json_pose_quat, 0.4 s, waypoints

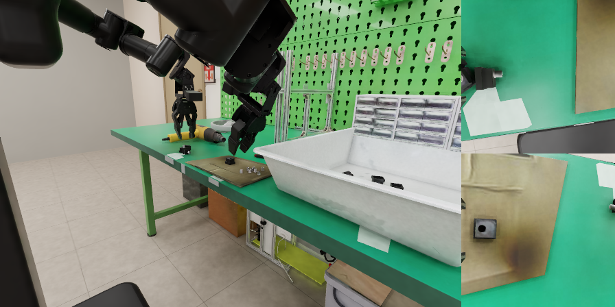R 469 -102 64, -1 45 -89, 100 4 1, 39. L 425 163 70, 0 0 -100, -99 17 0, 38. Camera -11 -660 255, 60 75 -27, 78 -63 0
{"right": {"position": [0.469, -0.102, 0.064], "rotation": [0.164, -0.674, -0.702, -0.162], "gripper": 0.039}, "left": {"position": [0.425, 0.163, 0.070], "rotation": [0.002, 0.644, -0.765, 0.000], "gripper": 0.038}}

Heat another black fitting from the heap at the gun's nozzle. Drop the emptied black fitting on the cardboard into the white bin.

{"right": {"position": [0.466, -0.071, 0.043], "rotation": [0.165, -0.675, -0.701, -0.162], "gripper": 0.040}, "left": {"position": [0.421, 0.157, 0.034], "rotation": [0.003, 0.673, -0.740, -0.002]}}
